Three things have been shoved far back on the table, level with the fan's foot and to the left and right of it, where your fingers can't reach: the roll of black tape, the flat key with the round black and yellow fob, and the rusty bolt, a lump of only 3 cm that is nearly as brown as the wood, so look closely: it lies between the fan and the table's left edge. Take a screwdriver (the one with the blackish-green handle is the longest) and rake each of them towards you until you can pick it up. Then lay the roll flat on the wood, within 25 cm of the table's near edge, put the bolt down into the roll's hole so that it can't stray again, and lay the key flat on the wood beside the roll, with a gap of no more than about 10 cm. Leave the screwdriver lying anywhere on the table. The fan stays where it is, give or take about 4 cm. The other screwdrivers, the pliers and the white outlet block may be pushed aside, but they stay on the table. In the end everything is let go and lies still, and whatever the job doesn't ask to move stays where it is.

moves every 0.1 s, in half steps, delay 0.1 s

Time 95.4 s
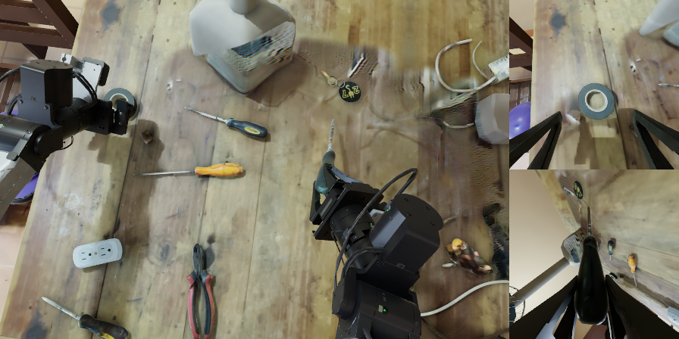C577 R536636279481560578466570437035 L433670326515581556597499475097

hold
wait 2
R521498522506500498490
R540498545509498497490
R539498543509498497490
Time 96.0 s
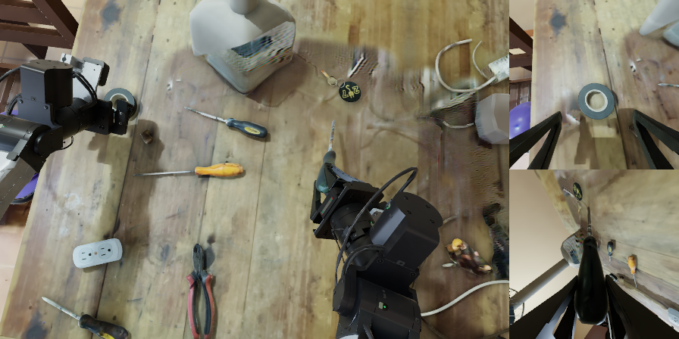C577 R540637283483560578465571438035 L433670326515581556597499475097

R542494551512498493490
R537488555514494493490
R536484570514494493490
R536490576512494493490
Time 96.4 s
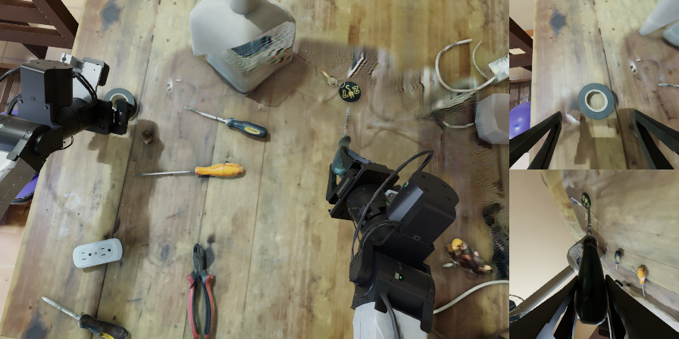C577 R547637292485557581466574441035 L433670326515581556597499475097

R528496573508494497490
R521502569504492499490
R512512557500492500490
R506522547498492501490
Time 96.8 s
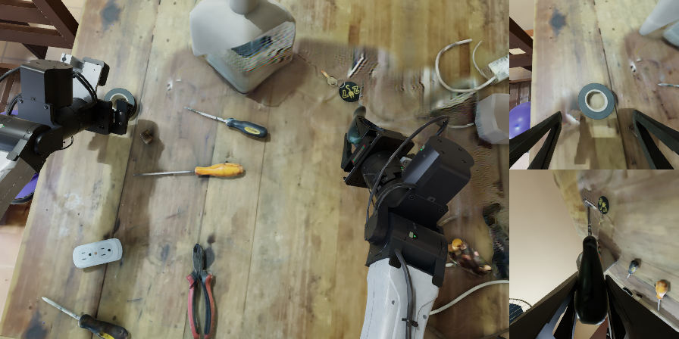C577 R553636303486555583467576444035 L433670326515581556597499475097

R497536527496494501490
R493544515496494501490
R491546505498494501490
R493544505
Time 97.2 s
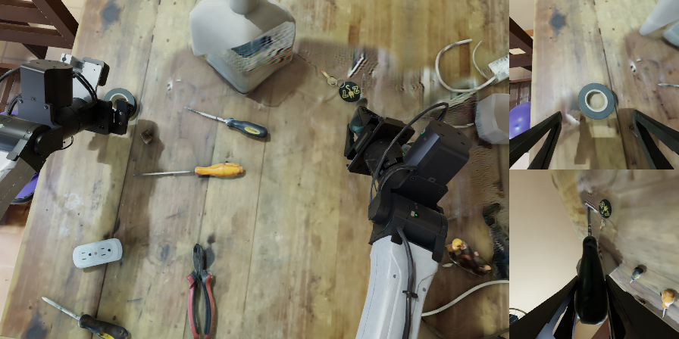C577 R554642306486556582467575443035 L433670326515581556597499475097

R492538503500494500490
R491538505500494500490
R491534503502494499490
R491534503502494499490
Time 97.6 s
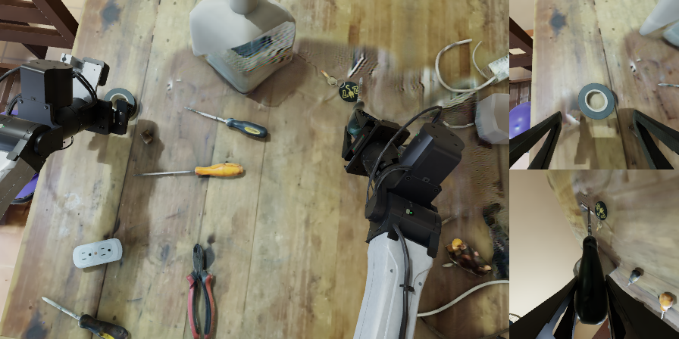C577 R554646307486557581466574442035 L433670326515581556597499475097

R490528502502494499490
R492524503502494499490
R491526503502494499490
R490532502502494499490
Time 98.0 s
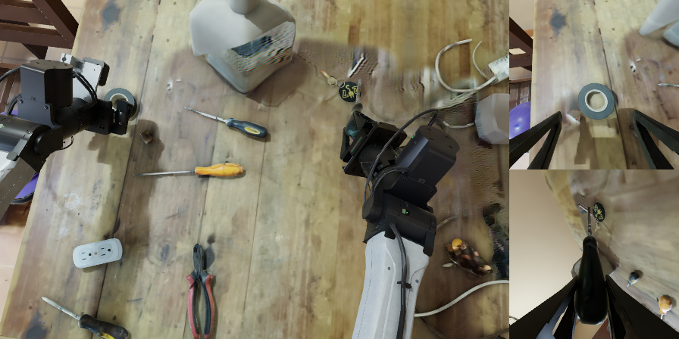C577 R555647307486556582467575443035 L433670326515581556597499475097

R489534500500494500490
R489530500
R490520502502494499490
R489518500
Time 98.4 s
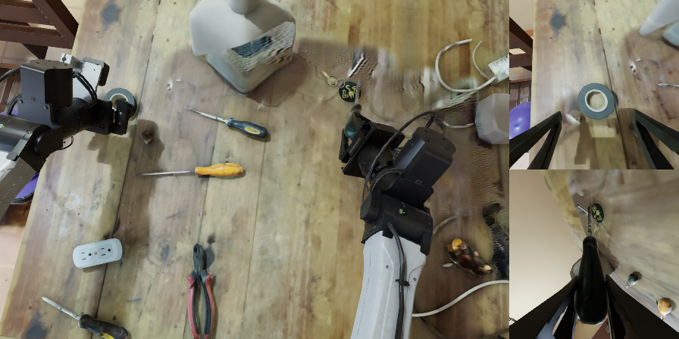C577 R555649307486556582467575443035 L433670326515581556597499475097

R489518500
R489516500
R491516499
R491514499
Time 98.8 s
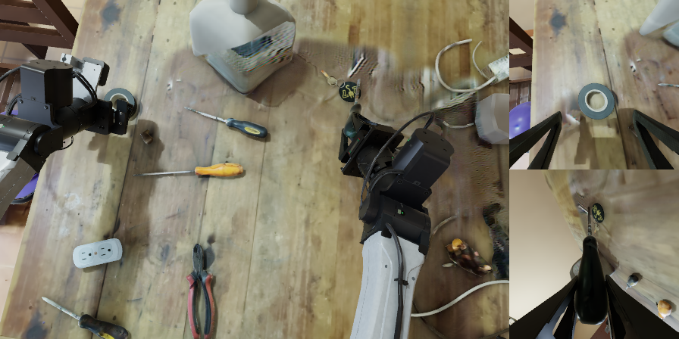C577 R554650307485555582468576443035 L433670326515581556597499475097

R493512498
R493510498
R495510498
R495510498
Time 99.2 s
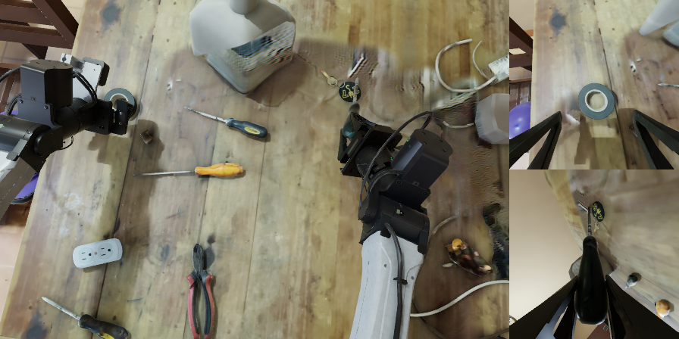C577 R554650307484555582469576443035 L433670326515581556597499475097

R497510497
R497508497
R497508497
R497508497
R497508497
R497508497
R497508497
R497508497
R497508497
R497508497
R497508497
R497508497
R497508497
R497508497
R495510491495500504490
R492514484495500504490
R490514474493500505490
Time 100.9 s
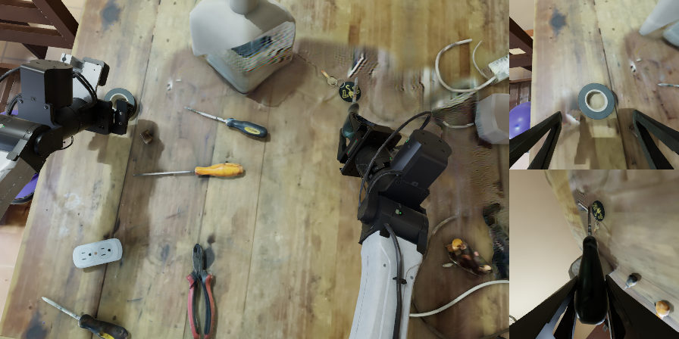C577 R554651307484554583470577444035 L433670326515581556597499475097

R488508466491500505490
R486504456488502507490
R484500449484502508490
R482500445484504510490
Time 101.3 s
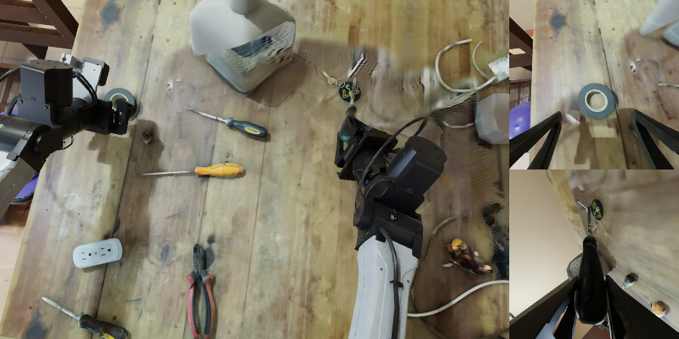C577 R552651305484553583472578444035 L433670326515581556597499475097

R483500442483504511490
R485500440483504511490
R485500440483504511490
R486502437484506510490
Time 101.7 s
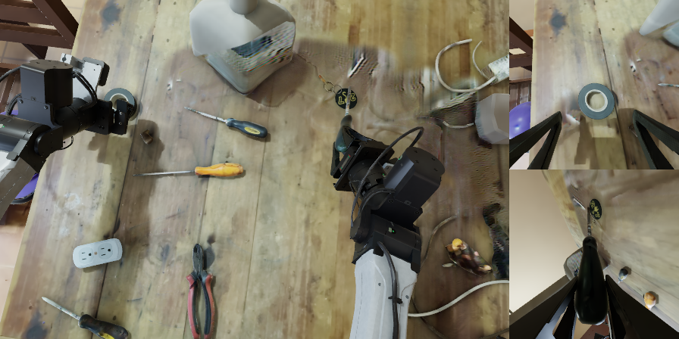C577 R549650299482555582471577442035 L433670326515581556597499475097

R488502436484506510490
R492502450486506509490
R496504455486506509490
R498506454488506509490
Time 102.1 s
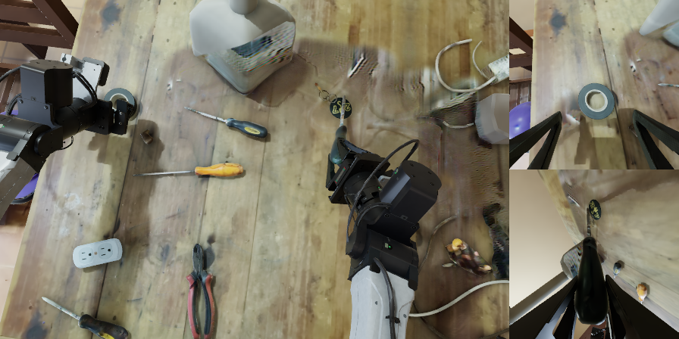C577 R547650294482556581471575441035 L433670326515581556597499475097

R498506452488506507490
R500504458488506507490
R501504461488506507490
R501504461488508507490
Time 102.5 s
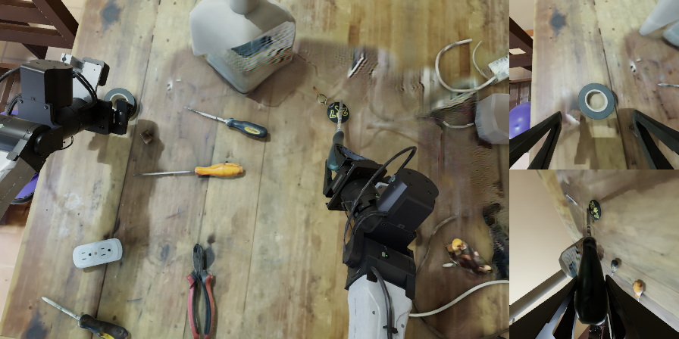C577 R545650291481556581471575441035 L433670326515581556597499475097

R500504458488508507490
R501504455488508507490
R504504458488508507490
R505504466488508507490
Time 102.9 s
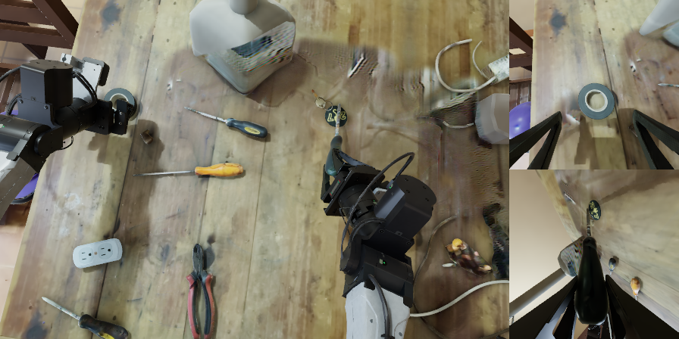C577 R544650289481556580471575441035 L433670326515581556597499475097

R507504472488506507490
R508504474489508506490
R508506474489508506490
R508504474489506506490
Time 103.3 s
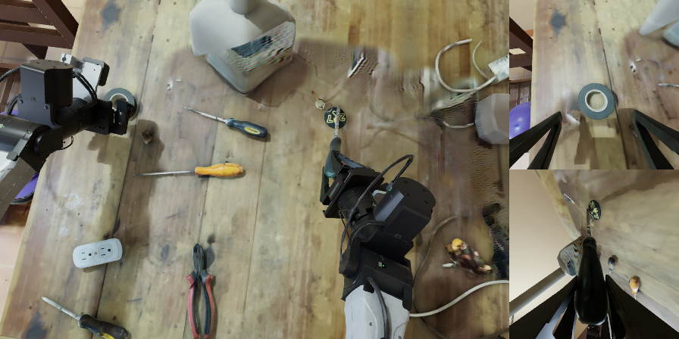C577 R544650288481556580471575441035 L433670326515581556597499475097

R506506476489506506490
R508506480489506506490
R505508485491506505490
R505510490492504503490
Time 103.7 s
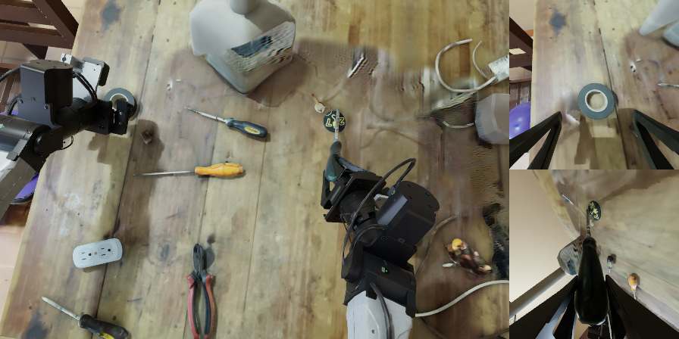C577 R544649286481558579469573439035 L433670326515581556597499475097

R502512495494504502490
R501512496
R501512496
R501512496
R501512496
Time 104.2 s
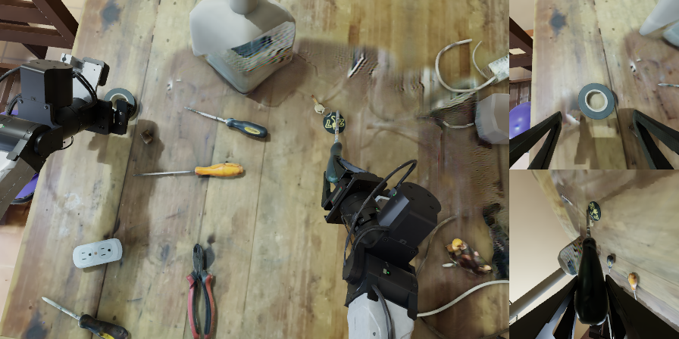C577 R544649286481558579468573439035 L433670326515581556597499475097

R501512496
R501512496
R501512496
R501512497
R499510498
R499510498
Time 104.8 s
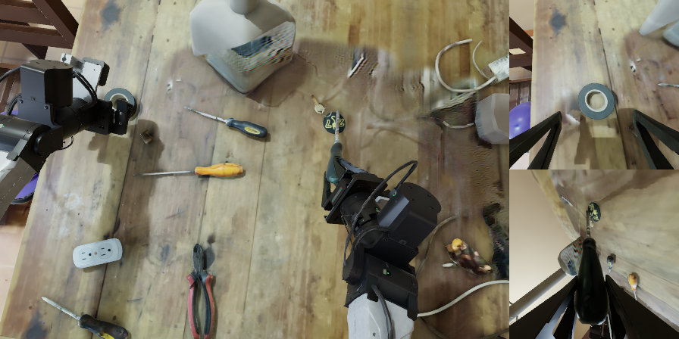C577 R545649286482558579467572439035 L433670326515581556597499475098

R499510498
R499510498
R499470498
R499432498
R501410497497498497490
R504398499502492489490
R513412502509486473490
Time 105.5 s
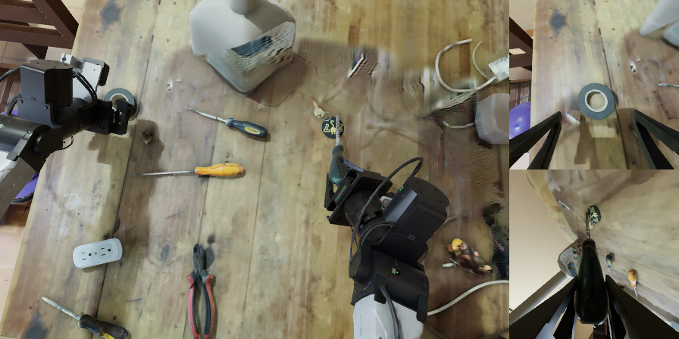C577 R545645284482565574464565433035 L433670326515581556597499475098

R522426507517478460490
R534442513523472447490
R546450515524470438490
R555456518527470433490
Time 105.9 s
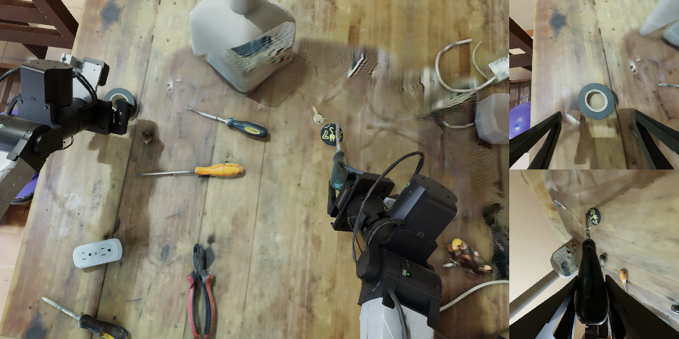C577 R545645281482570569478566428035 L433670326515581556597499475098

R563460520527472427490
R570464522528474424490
R575466524529474421490
R578468527528474420490
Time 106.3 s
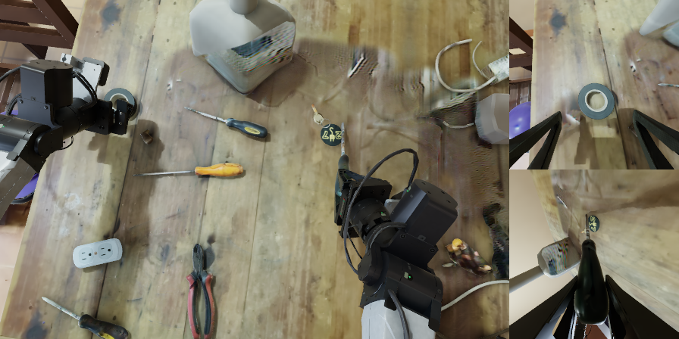C577 R549650278488573568506569428035 L433670326515581556597499475098

R582468528528476420490
R582468528528476420490
R582468528526476420490
R582466528526476420490
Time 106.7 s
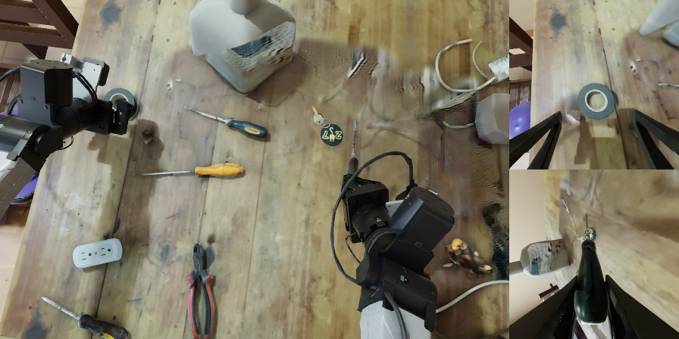C577 R553654277496573568530566431035 L433670326515581556597499475098

R580464528526476420490
R581462530526476420490
R581460530528474420490
R582456534528474420490
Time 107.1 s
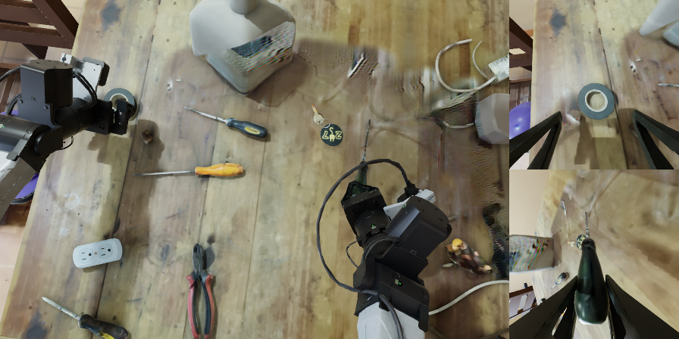C577 R559661274507574567555554436035 L433670326515581556597499475098

R581452537530472419490
R581450541530472419490
R581446547534468418490
R578440552536466417490
